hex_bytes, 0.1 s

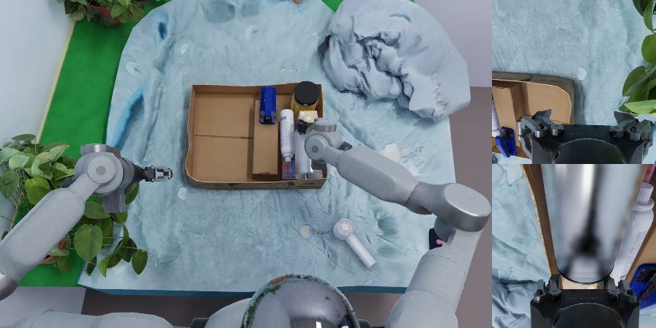R 203 1210 673, -1 75 66, -100 -2 1, 58. L -247 1086 432, 21 92 33, -98 21 3, 101. Camera 1302, 0 92 40, 100 0 0

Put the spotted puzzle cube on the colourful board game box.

7FE7FB7FA80080080059B800800800800800800000
